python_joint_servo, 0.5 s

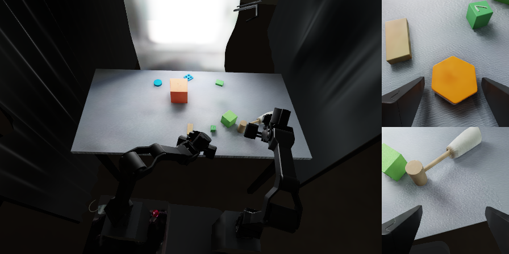R joints -11 84 64 -35 0 0, 372 -322 161, 56 -10 -82, -19 -98 -1, 69. L joints -46 116 60 9 -21 -23, 376 -44 15, 69 -19 -70, -26 -97 1, 63. Camera -115 -21 929, 54 3 -84, 9 -100 3
right.servo_j([-0.198, 1.460, 1.115, -0.615, -0.005, 0.005])
right.gripper.move(0.069)
left.servo_j([-0.801, 2.032, 1.040, 0.149, -0.375, -0.396])
left.gripper.move(0.063)

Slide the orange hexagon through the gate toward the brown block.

left.servo_j([-0.801, 1.924, 1.061, 0.022, -0.375, -0.396])
